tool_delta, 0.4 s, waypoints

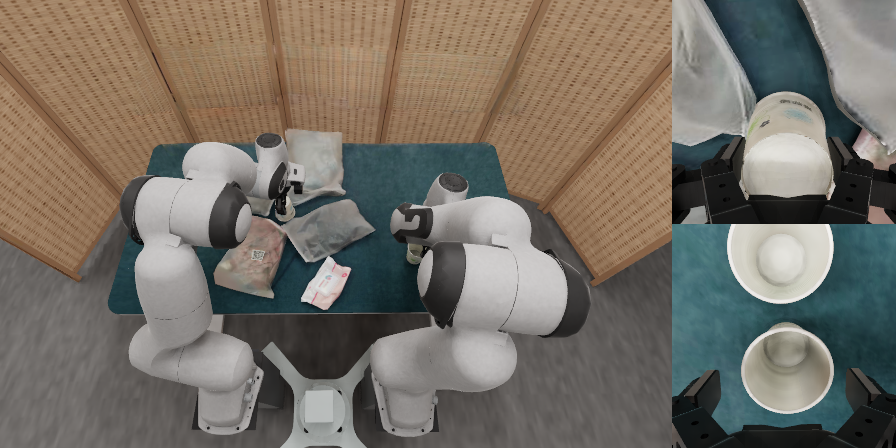R 284 1030 498, -1 100 0, 0 0 -100, 85. L -172 1081 668, 1 100 -1, 0 -1 -100, 56. Camera 1141, 1 88 48, 100 -1 0

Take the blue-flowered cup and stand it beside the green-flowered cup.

R463497417500462500501 L519520371500530500499
